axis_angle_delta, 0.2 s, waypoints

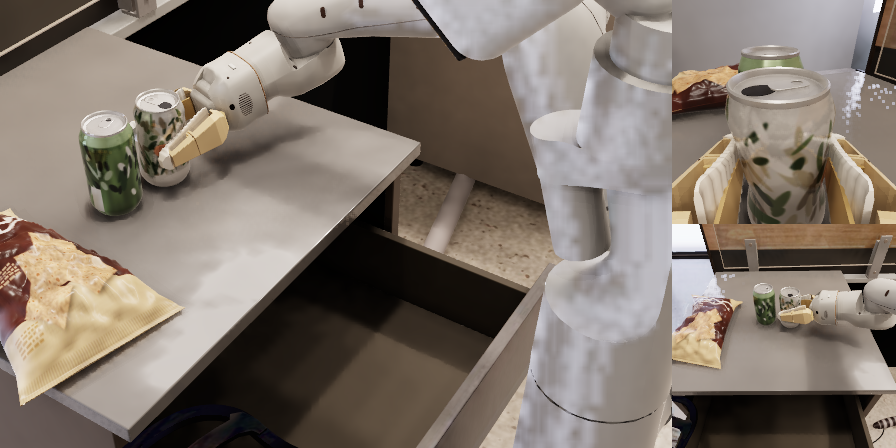R 614 -54 61, 38 90 -21, 92 -38 0, 61. Camera -108 744 777, 38 -68 -63, -87 -49 0

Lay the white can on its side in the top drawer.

position: 0.0 0.0 0.0; rotation: -0.91 0.08 -0.40 0.1; gripper: 5.4
